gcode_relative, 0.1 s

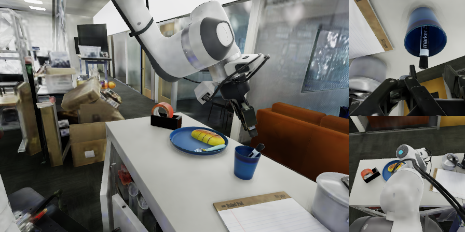R 502 -359 154, 21 -42 -88, 89 45 -1, 44. Camera -36 -402 349, 83 45 -32, 49 -87 5

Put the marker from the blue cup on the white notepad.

G91 G1 X0.7 Y-2.2 Z-0.6 A-0.1 B-0.2 C-0.5 S43.7
